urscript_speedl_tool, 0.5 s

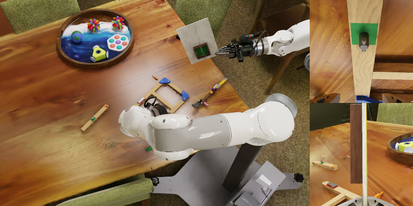R 287 1011 874, -99 12 -8, -6 16 99, 3. L 60 1140 639, 47 71 52, -74 0 67, 32. Camera 1204, 0 86 51, 100 0 0

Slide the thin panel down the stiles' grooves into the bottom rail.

speedl(in_tool([-0.017, -0.035, 0.023, 0.07, -0.05, 0.70]), a=5) # right
rq_move(255) # right
speedl(in_tool([0.000, 0.000, 0.000, 0.00, 0.00, 0.00]), a=5) # left
rq_move(155) # left
